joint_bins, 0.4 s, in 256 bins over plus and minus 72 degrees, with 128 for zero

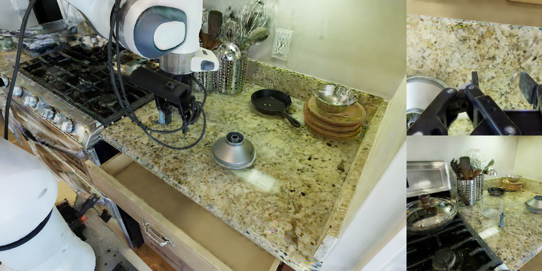R joints 11 -19 -12 -152 0 130 -8, 383 4 146, -7 6 -100, -13 99 7, 54. Camera 30 -389 560, 58 49 -65, 65 -76 0

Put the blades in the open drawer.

138 147 141 147 128 133 145 157
